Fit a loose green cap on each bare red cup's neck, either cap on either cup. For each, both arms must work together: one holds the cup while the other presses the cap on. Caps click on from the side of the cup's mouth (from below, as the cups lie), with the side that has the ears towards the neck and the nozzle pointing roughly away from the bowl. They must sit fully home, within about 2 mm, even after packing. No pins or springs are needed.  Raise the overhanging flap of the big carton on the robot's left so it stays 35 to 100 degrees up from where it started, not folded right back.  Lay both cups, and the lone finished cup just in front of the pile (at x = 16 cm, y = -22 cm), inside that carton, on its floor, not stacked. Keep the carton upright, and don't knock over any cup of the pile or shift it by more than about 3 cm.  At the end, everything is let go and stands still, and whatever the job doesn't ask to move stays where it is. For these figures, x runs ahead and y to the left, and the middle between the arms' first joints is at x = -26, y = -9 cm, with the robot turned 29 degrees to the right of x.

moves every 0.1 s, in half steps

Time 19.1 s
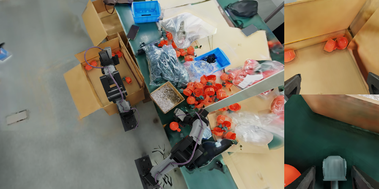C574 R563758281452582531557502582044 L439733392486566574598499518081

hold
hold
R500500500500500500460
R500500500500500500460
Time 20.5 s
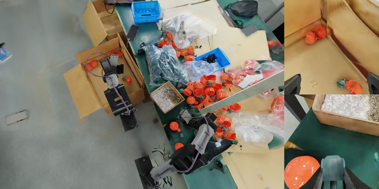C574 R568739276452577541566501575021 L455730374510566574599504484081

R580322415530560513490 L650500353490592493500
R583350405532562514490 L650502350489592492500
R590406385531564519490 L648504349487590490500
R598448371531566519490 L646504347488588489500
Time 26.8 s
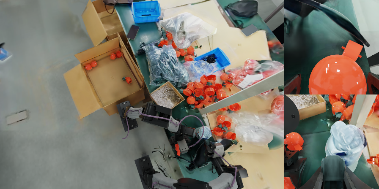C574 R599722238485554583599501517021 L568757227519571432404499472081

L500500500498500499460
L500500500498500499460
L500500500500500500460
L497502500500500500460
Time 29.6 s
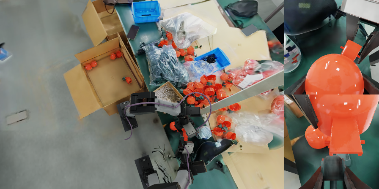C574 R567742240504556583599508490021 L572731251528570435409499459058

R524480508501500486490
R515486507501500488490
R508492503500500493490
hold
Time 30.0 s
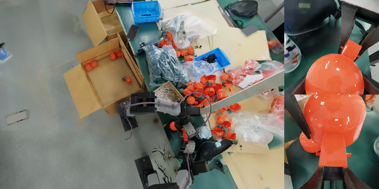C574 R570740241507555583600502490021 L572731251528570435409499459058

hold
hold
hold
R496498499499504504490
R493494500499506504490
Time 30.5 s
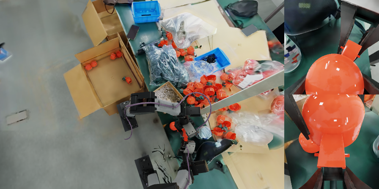C574 R570739241508555583599502489021 L572731251528570435409499459058

R494486498499506504490
R494486498499504504490
R491488496500502507490
R492486497500502507490 L498504499
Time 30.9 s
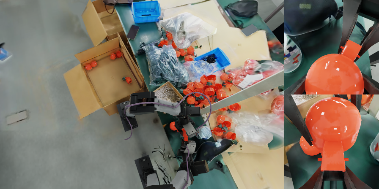C574 R570737241509555583599502488021 L572730251529570435409499459058

R500480497 L498504499
R504474498500500500490 L499506502
R504480498 L500506503
R501486498 L498508503
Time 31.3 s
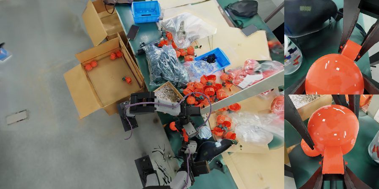C574 R570734241510556583599502487021 L573730251529569434409500459058

R501494498 L498508503
R501494498 L498508503
R501494498 L498508503
R501494498 L498508503
R500494500 L498508503
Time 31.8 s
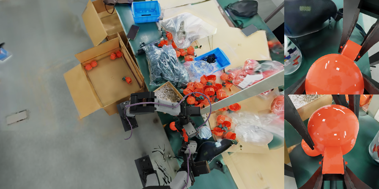C574 R570734241509556582599503487021 L572730251529569434409499459058

R500494500 L498508503
R502494501 L498508503
R502494501 L499506502
R503494502 L499506502
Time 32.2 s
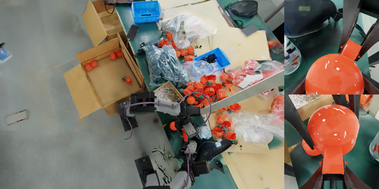C574 R569734241509556582599503487021 L572730251529569433409499460058

R503494502 L500506503
R503494502 L500506503
R503494502 L500506503
R503494502 L499506502
R503494502 L499506502
R502494501 L500504503
R503494502 L500506503
R503494502 L499504502
R503494502 L499504502
R502494501503500500525 L500504503
R502494501503500500525 L499504502
R502496501503500500521 L499504502
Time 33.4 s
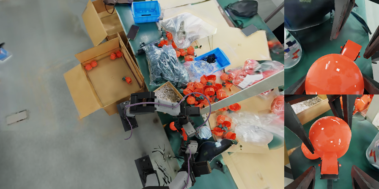C574 R571731242510553584599499489044 L572733253529573438410499457058

R494514495 L503490490493504500490
R489528492494504511500 L505482486490506497490
R489528492493504510500 L505482486490506497490
R478532466488502509500 L508478486489504494490
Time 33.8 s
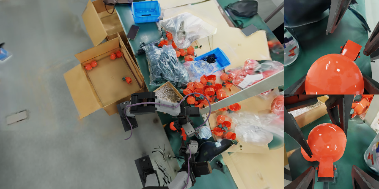C574 R571730242510553584599499489044 L571733253527573438409498458058

R472532441483500509500 L508478489492504494490
R486542446470492507509 L504462501492504497490
R496548469460482503509 L499444514494504498490
R507556510454470500505 L469438554494492498490
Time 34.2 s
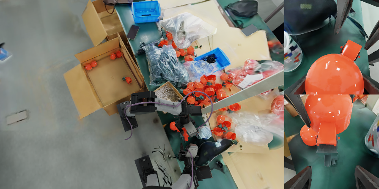C574 R571735236507562578600500491053 L573728253528570434409497459058

R507568538450462502500 L432444589496482499490
R500562540456466504500 L393460614494472501490
R500550530465476503500 L373476617493468502490
R497530508476488502500 L365498611492466504490
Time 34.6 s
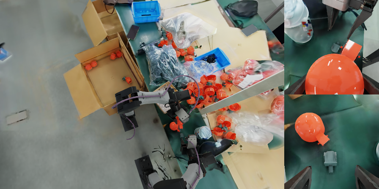C574 R573743243495574567600501507053 L559721273541568439418497442058

R497520498484494501500 L363508604492464504490
R492514494489496502500 L360512595492458501490
R494512495490496503500 L356514587492454497490
R492510497490496503500 L352520576494448495490
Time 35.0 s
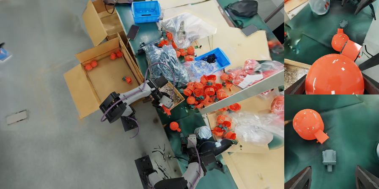C574 R573744243494576565600500508053 L538722294559565453440497420058

R492510497490496503500 L355524568495446494490
R494508498493498502500 L356530564496438495490
R494506498 L358532561496432495490
R497502498 L357536562495424494490
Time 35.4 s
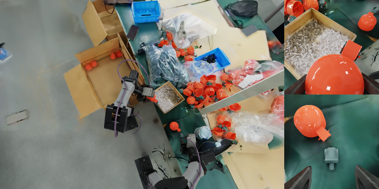C574 R573745243493578562600502509053 L514726313576563486483499401058

L359538563494418491490
L363542567491420488490
L370542572491424488490
L379542583496434489490
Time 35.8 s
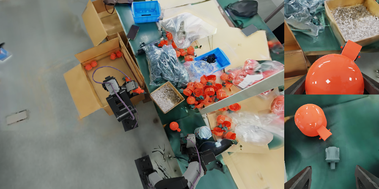C574 R572745242493578562600502509053 L490733328577559523534492406058

L380540602499438492490
L388538618502446491490
L394540626500450490490
L407540633500458487490
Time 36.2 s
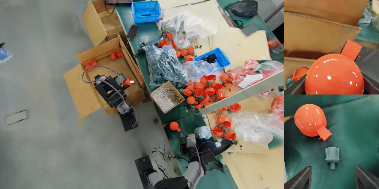C574 R572745242493578562600502509053 L471741346570556543557491419058

L413542637498462486490
L421542643498470486490
L430542648498476486490
L440548648500482487490
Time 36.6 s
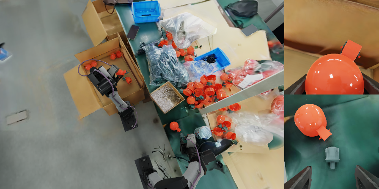C574 R572745242493578562600502509053 L457749369566553554568489428058

L444552646500482487490
L447570638501484488490
L448582631501488488490
L462610602500492490490
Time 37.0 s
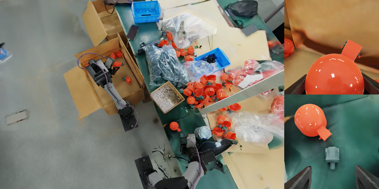C574 R572745242493578562600502509053 L446761392564550559572487432058

L476628575496494492490
L493624540495496494490
L499612524495498494490
L503580515
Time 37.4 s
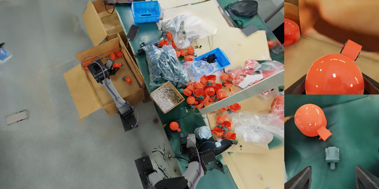C574 R572745242493578562600502509053 L443782399564549559573483434058

L503558512
L506544505
L510544500
L512534497
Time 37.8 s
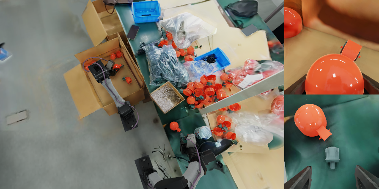C574 R572745242493578562600502509053 L442788400564549560573485434058

L514522495
L512512497
L511506498
L511506498
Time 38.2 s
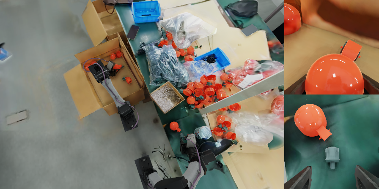C574 R572745242493578562600502509053 L442790400564549560573485434058

L512508497495500496490
L512508497
L509508494
L506506495
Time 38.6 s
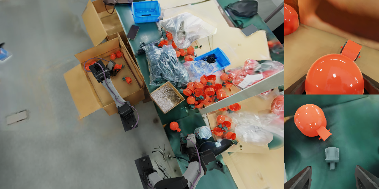C574 R572745242493578562600502509053 L444790400564549559573483434058

L502506494
L501504496
L501504496
L501502496
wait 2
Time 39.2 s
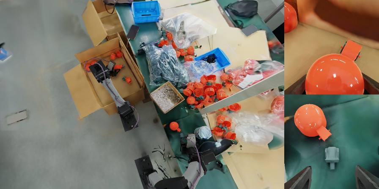C574 R572745242493578562600502509053 L444791400565549559573483434058

hold
hold
hold
L500500500500500500525
L500500500500500500525
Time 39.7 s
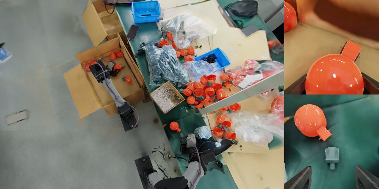C574 R572745243493578562600502509053 L444791400565549559573482434070

L500498500500500500522
hold
hold
hold
R505508506501500496500 L495480486498502499500
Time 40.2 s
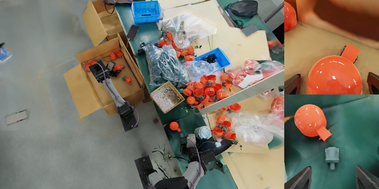C574 R572745243493578562600502509053 L444791400565549559573482434081

R509516514503500492500 L493462472495504496500
R505536519502500494500 L478430466497504498500
R497556518 L455394470503500502500
R488572513498502506500 L444384488511498506500
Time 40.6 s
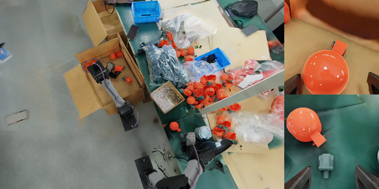C574 R574748246496577564599497511053 L443785394566550556572477435081

R484576511496502509500 L450396497514500508500
R485564506495502506500 L473432499509502504500
R485556503495502506500 L491464498
R488540499495502506500 L493474502
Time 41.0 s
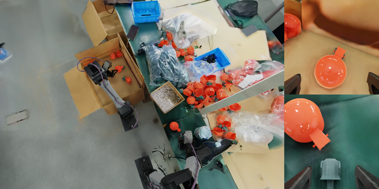C574 R572755248493577564599499511053 L439778393566549557572480434081

R491530496494504505500 L490474507505500504500
R490524493494504505500 L487472508506500505500
R490522493494504505500 L486472509506500505500
R490522490494502505500 L488474509506500505500
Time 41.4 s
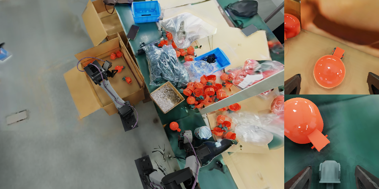C574 R572756249494577564599499511053 L439777393566549557572480434081

R488522489494502505500 L488476509505500504500
R488520489494502505500 L490482507
R490516490495502504500 L494492505
R498510493
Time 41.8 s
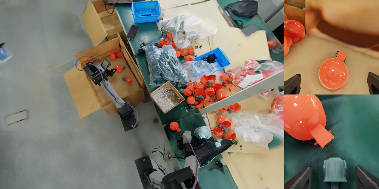C574 R571758248492578563599502510053 L438774394565548558573483433081

R500504497
hold
hold
hold
hold
hold
L501504498
L501504498
L501504498
L501504498
L501504498
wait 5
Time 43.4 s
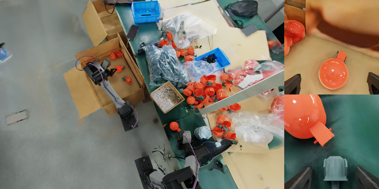C574 R571758247493578562600502510053 L437774394565548558573483433081

R502500501500500500460
R502500501500500500460
R502498501500500500465
R500500500500500500479
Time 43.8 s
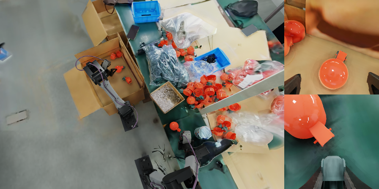C574 R571758247493578562600502510021 L437774394565548558573483433081

R500500500500500500480
R500500500500500500480
R510474503504506501490 L512496484497500508500
R520448507507512500490 L523488467493500512500
R533422503518530496490 L555464431485500519500
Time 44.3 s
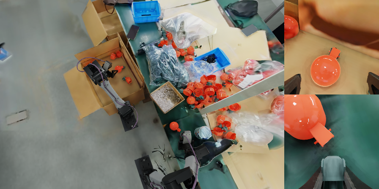C574 R571756248494578563600503507021 L441775389566550556572479434081

R546400502530546490490 L571434416483502525500
R536420495534552491490 L584412403483502529500
R524450491532550497490 L591412403481504531500
R515476497527538501490 L597426393478504529500
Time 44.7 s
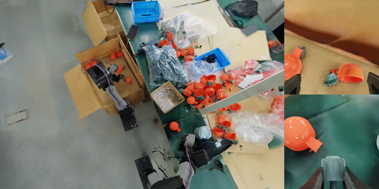C574 R573748246511571570599501484021 L457761372562561550572481434081

R516482499523530500490 L598438384473504525500
R522476504516518495490 L599442377472504524500
R524472505513512492490 L603444372469502521500
R525470507510506490490 L602448369469502521500
